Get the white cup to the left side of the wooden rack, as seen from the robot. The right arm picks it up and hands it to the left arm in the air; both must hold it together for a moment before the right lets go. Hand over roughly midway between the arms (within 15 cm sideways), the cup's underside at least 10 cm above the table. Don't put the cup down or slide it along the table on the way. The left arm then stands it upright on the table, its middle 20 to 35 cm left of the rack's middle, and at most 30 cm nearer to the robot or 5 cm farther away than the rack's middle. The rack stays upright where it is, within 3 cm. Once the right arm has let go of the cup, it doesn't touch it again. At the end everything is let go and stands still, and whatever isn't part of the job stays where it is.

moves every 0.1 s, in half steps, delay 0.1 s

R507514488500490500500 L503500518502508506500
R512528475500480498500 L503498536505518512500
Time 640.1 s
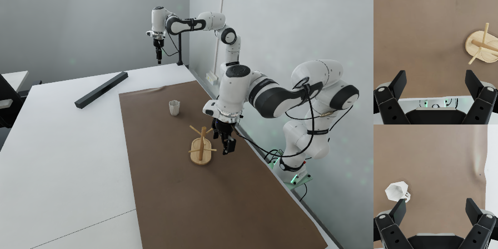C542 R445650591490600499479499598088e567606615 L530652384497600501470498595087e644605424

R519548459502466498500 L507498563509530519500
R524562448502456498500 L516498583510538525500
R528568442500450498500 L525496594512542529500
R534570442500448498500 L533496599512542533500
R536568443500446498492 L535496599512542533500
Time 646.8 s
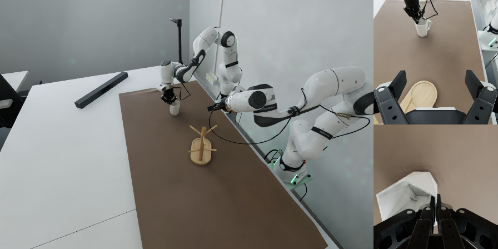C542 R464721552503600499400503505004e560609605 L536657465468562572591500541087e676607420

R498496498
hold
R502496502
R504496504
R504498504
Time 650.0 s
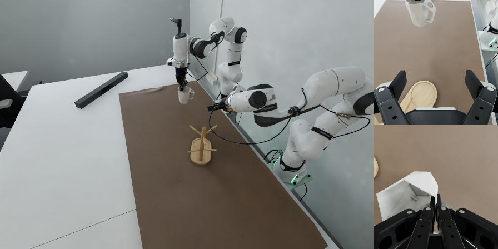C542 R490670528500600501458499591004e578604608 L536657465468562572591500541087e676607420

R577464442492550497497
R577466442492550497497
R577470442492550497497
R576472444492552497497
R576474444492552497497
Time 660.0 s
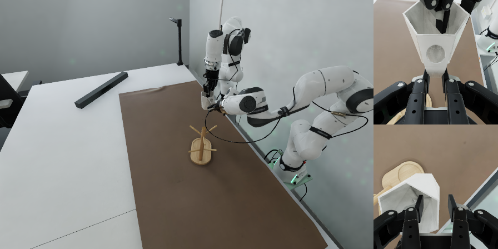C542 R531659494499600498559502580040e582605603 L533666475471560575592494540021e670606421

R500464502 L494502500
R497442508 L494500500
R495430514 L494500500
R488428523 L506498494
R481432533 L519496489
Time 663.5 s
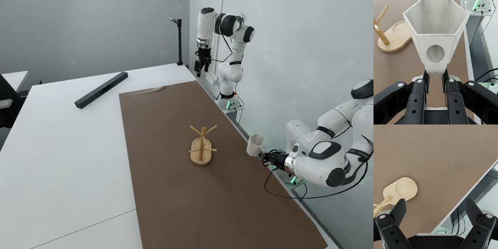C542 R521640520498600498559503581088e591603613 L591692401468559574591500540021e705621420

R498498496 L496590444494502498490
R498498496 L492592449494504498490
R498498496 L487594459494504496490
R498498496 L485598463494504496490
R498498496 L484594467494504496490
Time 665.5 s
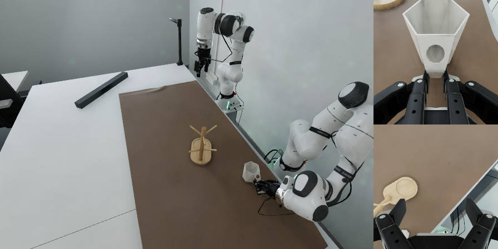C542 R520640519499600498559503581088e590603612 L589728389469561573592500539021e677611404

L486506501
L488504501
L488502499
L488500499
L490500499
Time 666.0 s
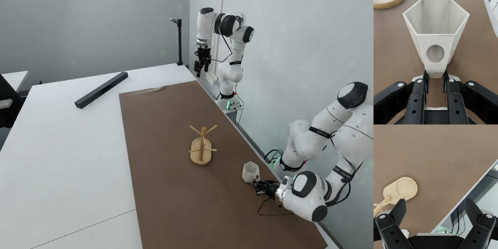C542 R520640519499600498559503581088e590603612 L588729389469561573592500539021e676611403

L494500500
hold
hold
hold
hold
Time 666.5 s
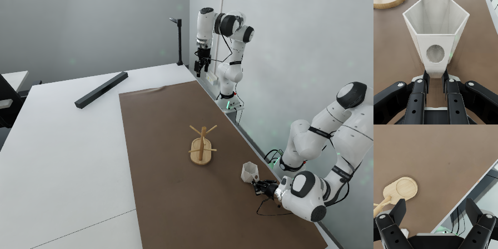C542 R520640519499600498559503581088e590603612 L587729389469561573592500540021e675611403

hold
L500500500500500500532
L500500500500500500532
L500500500500500500532
L500500500500500500522
L500500502500500500510
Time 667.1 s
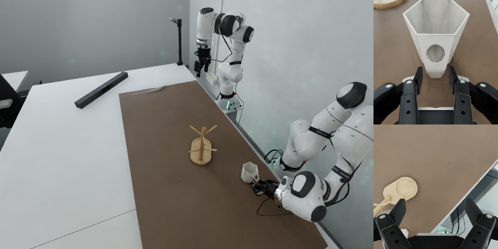C542 R520640519499600498559503581088e590603612 L587729389469561573592500540048e675611403

hold
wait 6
L505488490500500500505
L512476477500500500505
L517456465500500500513
L523436458500500500509
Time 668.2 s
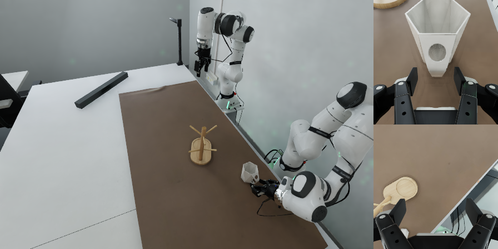C542 R520639519498600497559503581088e590603612 L587727386468561572592501540059e676611404

L527420462500502498516
L528412468500502496508
L524404480500502496516
L521400490500502498508
L520408498500500498512
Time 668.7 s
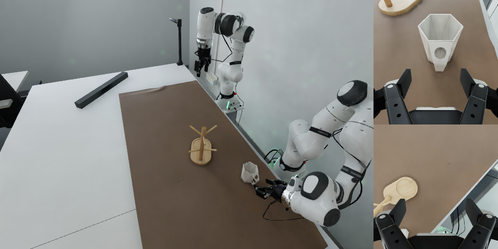C542 R520639519498600497559503581088e590603612 L588716380468561573592500540079e678610406

L520416503500500498505
L522440506
L522462506
L522478506
L522484506
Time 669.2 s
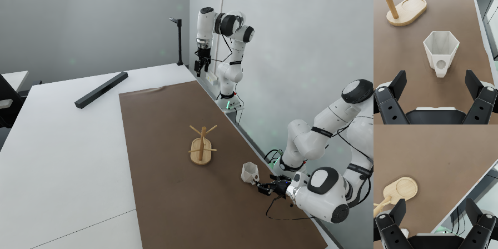C542 R520639519498600497559503581088e590603612 L588706380467560573591501541087e684612409

L524486506
L524486506
L518486505
L512486503
L506490504
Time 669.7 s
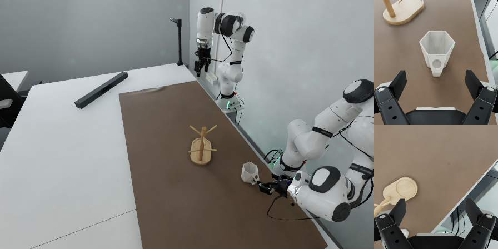C542 R520640519498600498559503581088e590603612 L590705380469561573592499540087e687613409

L502496504
L500504504
L500508504
L500510504
L498508502
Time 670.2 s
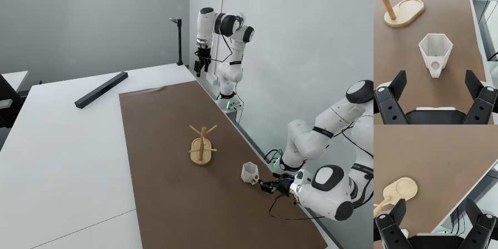C542 R520640519498600498559503581088e590603612 L591704381468561573592500540087e690614409

L498506498
L498504496
L498504496
L498504496
L498504496
L498504496
L498504496
L498504496
L498504496
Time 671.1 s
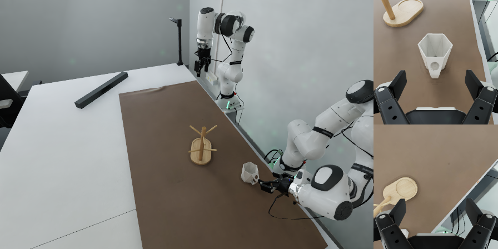C542 R520640519498600498559503581088e590603612 L591704381468561573592500540087e689614409

L498504498
hold
hold
hold
hold
hold
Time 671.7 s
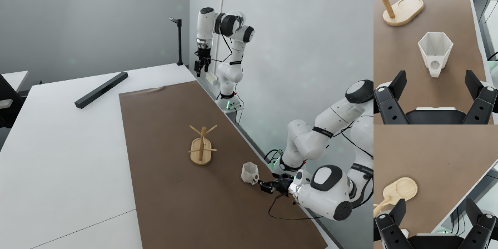C542 R520640519498600498559503581088e590603612 L591704381469561573592499540087e689613409

done
